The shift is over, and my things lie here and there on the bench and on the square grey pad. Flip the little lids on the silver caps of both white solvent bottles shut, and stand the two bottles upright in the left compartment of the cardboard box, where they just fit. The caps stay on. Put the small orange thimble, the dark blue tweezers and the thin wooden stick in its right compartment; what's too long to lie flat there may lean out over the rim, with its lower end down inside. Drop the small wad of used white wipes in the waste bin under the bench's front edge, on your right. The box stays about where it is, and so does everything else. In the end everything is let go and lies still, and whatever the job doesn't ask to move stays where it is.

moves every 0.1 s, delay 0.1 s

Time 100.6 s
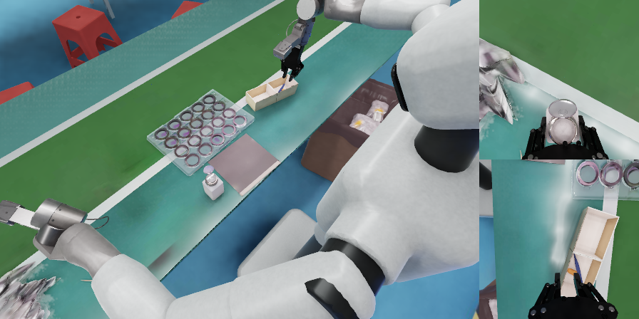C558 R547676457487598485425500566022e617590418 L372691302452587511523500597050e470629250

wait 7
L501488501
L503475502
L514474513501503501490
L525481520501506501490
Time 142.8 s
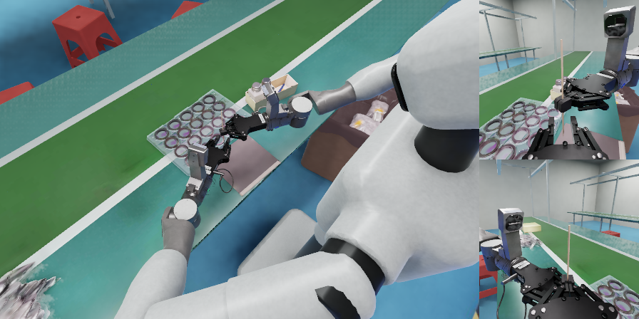C558 R484655372405500468468500595001e620626410 L488664375535500594594500465027e465616246

hold
L495500486
L490500471
R508502512504498495499 L483501457
R515504524509497489499 L481501452
R524503545515497483499 L480501451
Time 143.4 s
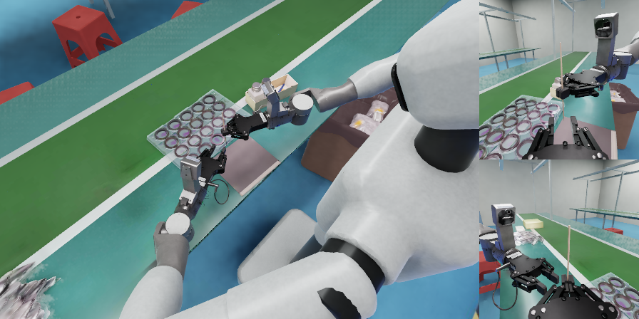C558 R486656374406507465465499594001e622623411 L483663363536499593593500464027e466613239

R531501553519495478499 L481501453
R533500561521495477499 L486501464
R532498561521494478499e515475502 L489501475
R533501563520495477499e507482502 L495500488
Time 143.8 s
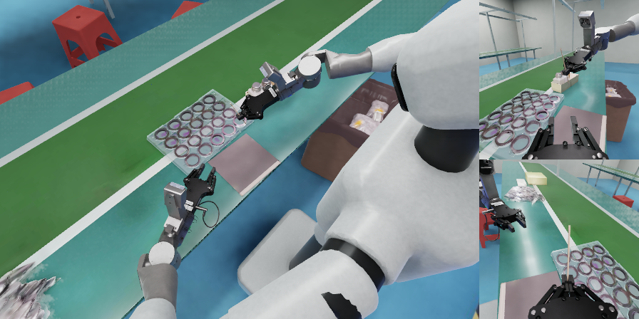C558 R499660393419545463454488588001e631610414 L477663346536500593593500464027e470609228

R533501563520495478499 L497501495e504502494
R534504562520495478499 Le503503497
R534506562520495477499
R535508561519495477499
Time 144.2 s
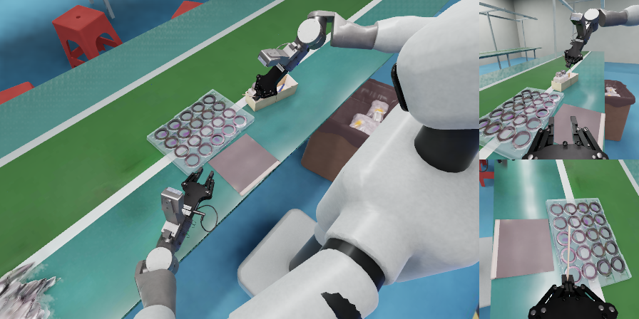C558 R514663417443578475441482579001e630603416 L476664344535500594594499465027e471609226

R535508561519495477499
R536510561520495476499e478489505
R536510559520494476499e476489504
R535510557518494477499
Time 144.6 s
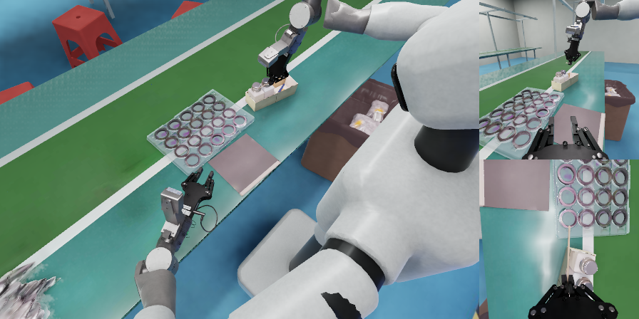C558 R530668442475597496428484568001e622597417 L476664344535500594594500465027e471609226

R537511558518494477499
R536512558516495480499
R536514557515496481499
R529514546514496482499
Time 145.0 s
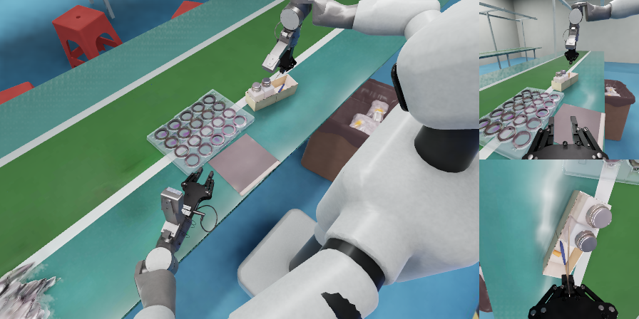C558 R544673465504598520419492558001e613594418 L476664344536500593593500464027e471609226

R520514533513496482499e472493499
R509518519508497489499e475495498
R504518514504499495499
R502521509
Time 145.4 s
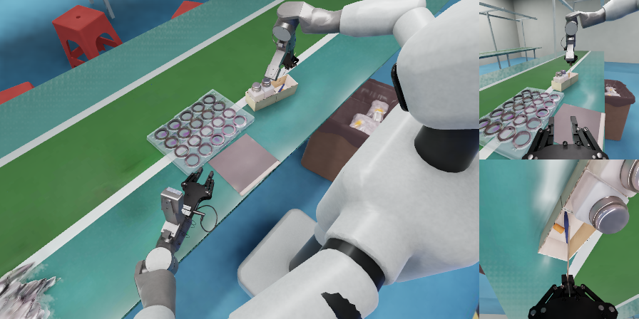C558 R550679477521592535415499553001e604593418 L476664344536500593593500464027e471609226

R501525504
R501528501
R502529500
R502530499e489508498
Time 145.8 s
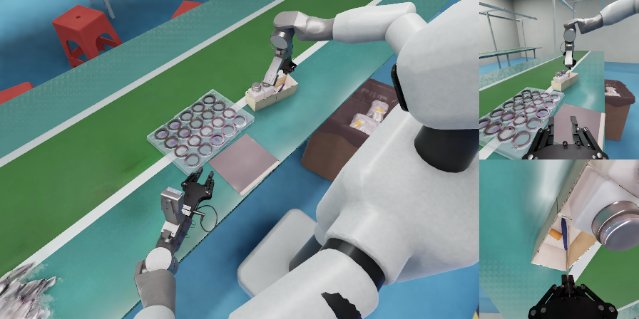C558 R550688479521591535415499553001e600597417 L476664344536500593593500464027e471609226

R503529499e488508497
R503521501
R503518501
R502510500
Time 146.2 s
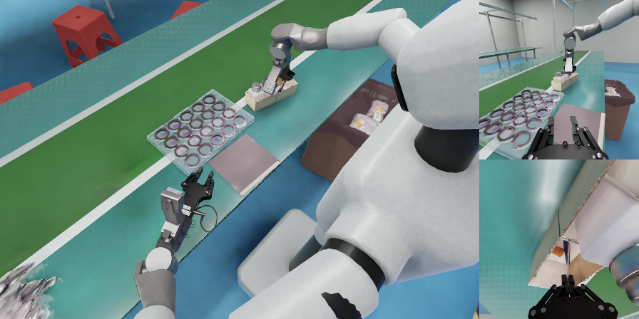C558 R550697479522591535415500553001e597600416 L476664344536500593593500464027e471609226

R502505500
hold
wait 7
R500500500500500500514
R500500500500500500509
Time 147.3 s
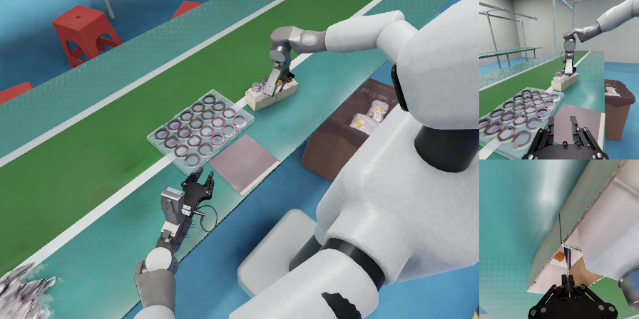C558 R551699479522591535415500553002e596602416 L476664344536500593593500464027e471609226

R500500500500500500506
hold
hold
hold
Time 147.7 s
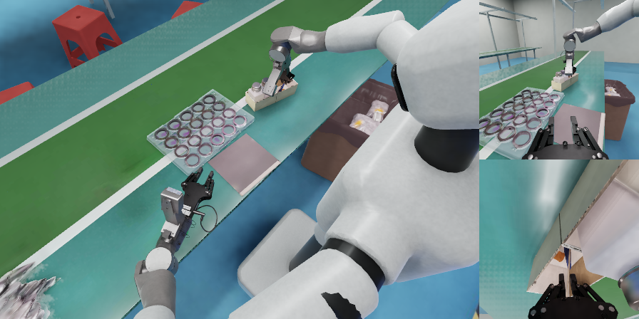C558 R551699479522591535415500553009e597601416 L476664344536500593593500464027e471609226

R500484499
R500467499
R500454494493500506530
R502451487485500511530
R504453484481501514521
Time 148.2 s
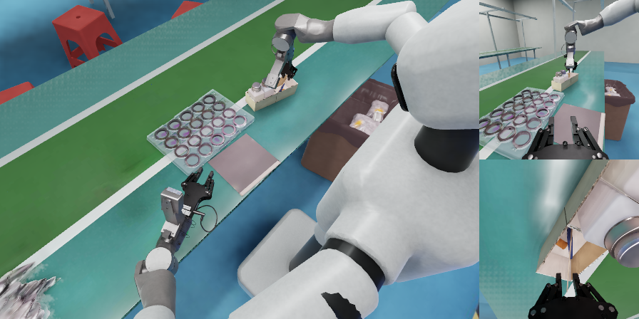C558 R551688475518595527415502553026e602595417 L476664344536500593593500464027e471609226

R503456482481501515505
R503468487486501512500
R502477492490501508500e511486499
R501488496495501504500e502488499
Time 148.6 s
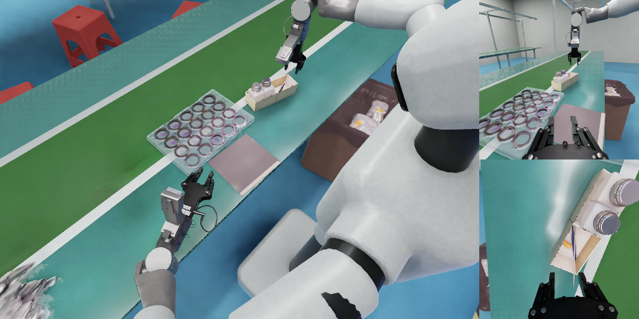C558 R553674468502600502415500553039e613590418 L476664344536500593593500464027e471609226

R502493504
R500497502
hold
hold
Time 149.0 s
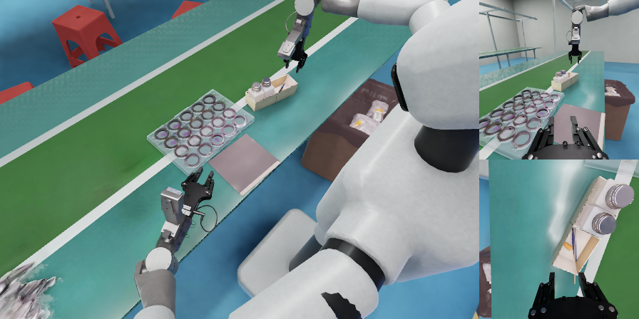C558 R553672468500600500416500554039e614587418 L476664344536500593593500464027e471609226

hold
hold
hold
hold
hold
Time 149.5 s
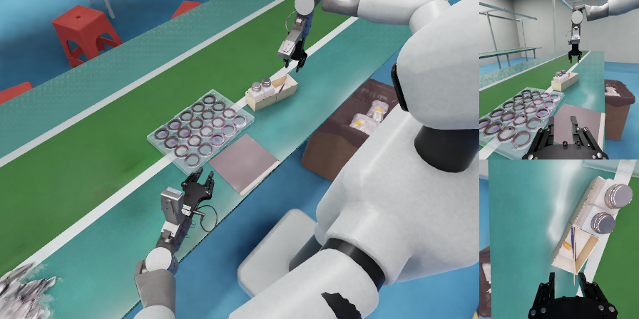C558 R553672468500600500416500554039e614587418 L476664344536500593593500464027e471609226

hold
hold
hold
hold
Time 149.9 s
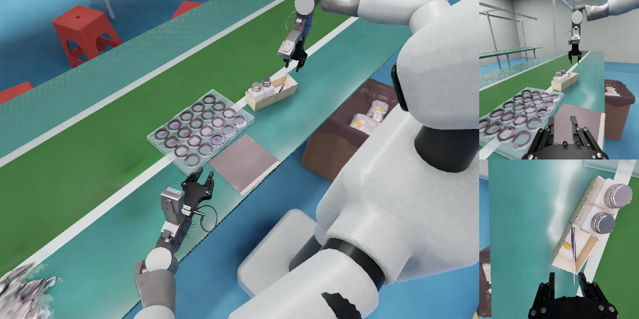C558 R553672468500600500416499554039e614587418 L476664344536500593593500464027e471609226

hold
